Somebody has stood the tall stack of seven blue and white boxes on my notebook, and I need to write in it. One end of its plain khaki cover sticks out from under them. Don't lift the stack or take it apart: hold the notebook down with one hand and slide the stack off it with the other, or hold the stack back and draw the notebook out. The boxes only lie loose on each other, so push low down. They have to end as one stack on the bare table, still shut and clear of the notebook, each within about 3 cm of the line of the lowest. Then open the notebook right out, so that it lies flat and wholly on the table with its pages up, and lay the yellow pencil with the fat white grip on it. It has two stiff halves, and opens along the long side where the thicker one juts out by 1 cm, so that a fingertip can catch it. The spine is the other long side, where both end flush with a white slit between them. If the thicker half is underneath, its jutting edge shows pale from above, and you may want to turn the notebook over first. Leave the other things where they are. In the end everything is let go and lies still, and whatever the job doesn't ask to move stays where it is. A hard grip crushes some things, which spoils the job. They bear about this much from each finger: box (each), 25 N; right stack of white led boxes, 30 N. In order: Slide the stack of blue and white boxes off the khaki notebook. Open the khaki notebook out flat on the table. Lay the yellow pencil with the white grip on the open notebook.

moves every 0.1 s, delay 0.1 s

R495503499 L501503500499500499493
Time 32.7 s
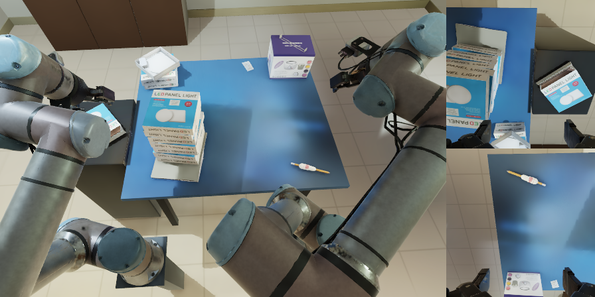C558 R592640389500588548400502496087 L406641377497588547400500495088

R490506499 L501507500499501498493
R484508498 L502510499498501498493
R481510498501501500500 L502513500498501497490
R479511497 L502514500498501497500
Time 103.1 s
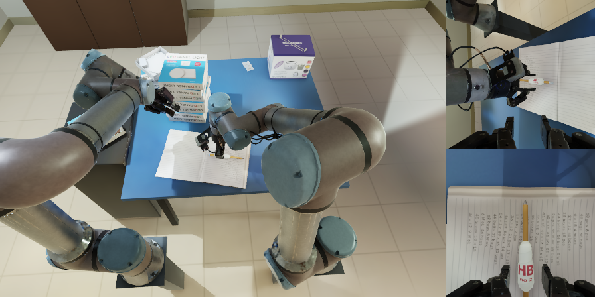C558 R497733390500600499486499401042 L455685405574567491434574507035

R502480499
R505481498
R508479498
R510478498
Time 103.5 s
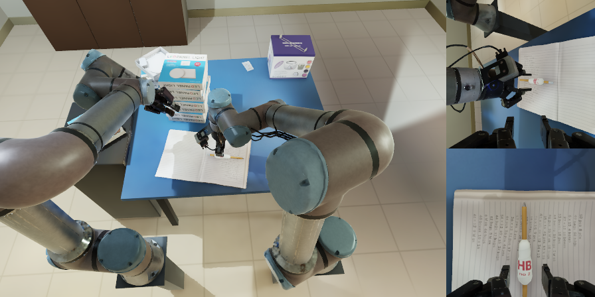C558 R497730390500600499486499401042 L455685405574567491434574507035

R511477498
R511477498
R512477498
R510481499
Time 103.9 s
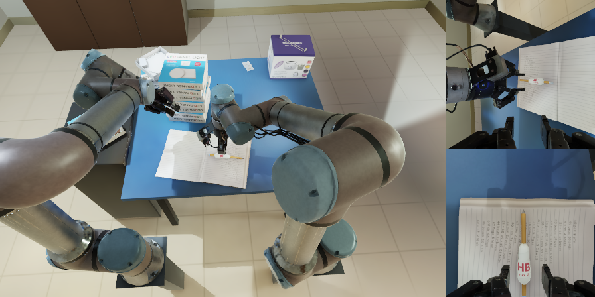C558 R499724389500600499486499401042 L455685405574567491434574507035

R507486499
R504491500
R502495500
R501497500
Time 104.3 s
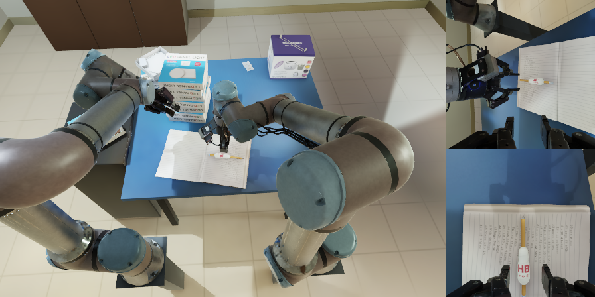C558 R501721389500600499486499401042 L455685405574567491434574507035

R501498500
hold
hold
hold
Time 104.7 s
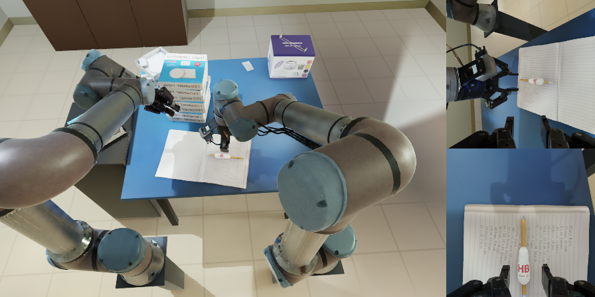C558 R501720389500600500486500401042 L455685405574567491434574507035

hold
hold
hold
hold
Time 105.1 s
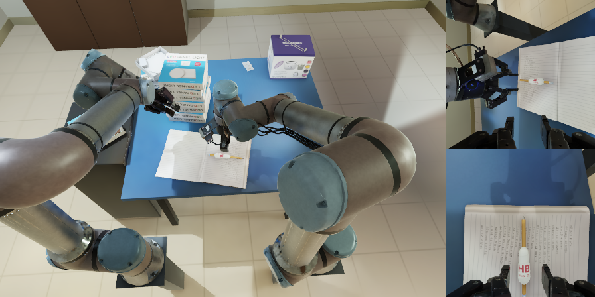C558 R501720389500600500486500401042 L455685405574567491434574507035

hold
hold
hold
hold
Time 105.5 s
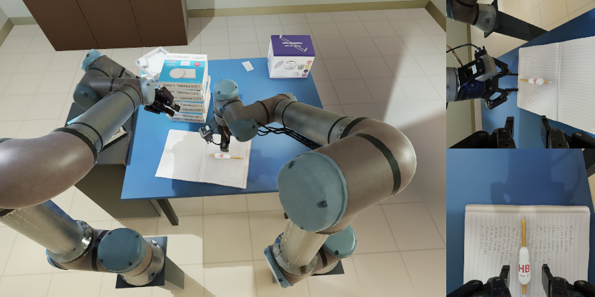C558 R501720389500600500486500401042 L455685405574567491434574507035

hold
hold
hold
hold
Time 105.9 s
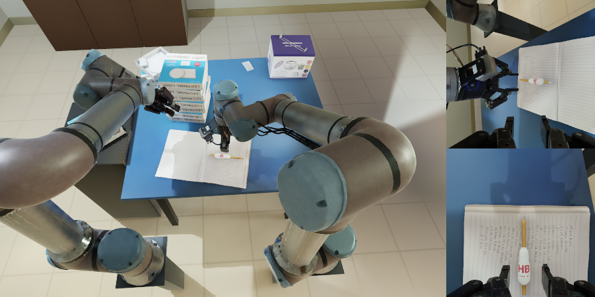C558 R502720389500600500486500401042 L455685405574567491434574507035

done
